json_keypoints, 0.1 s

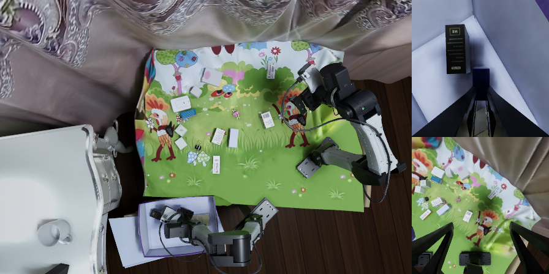R 276 -239 327, 50 -1 -86, -1 -100 0, 98. L 255 426 -51, 39 17 -90, 36 -93 -1, 17. Camera 335 159 1288, 6 -6 -100, -70 -71 0
{"right": {"points": [216.0, -237.6, 430.3, 277.2, -179.6, 326.4, 275.5, -297.8, 326.6]}, "left": {"points": [207.8, 406.5, 57.2, 261.9, 409.1, -51.5, 248.5, 443.8, -51.0]}}

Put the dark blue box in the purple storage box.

{"right": {"points": [216.0, -237.6, 430.3, 277.2, -179.5, 326.5, 275.5, -297.7, 326.7]}, "left": {"points": [198.7, 398.7, 40.9, 248.0, 397.5, -69.9, 235.2, 430.6, -70.3]}}
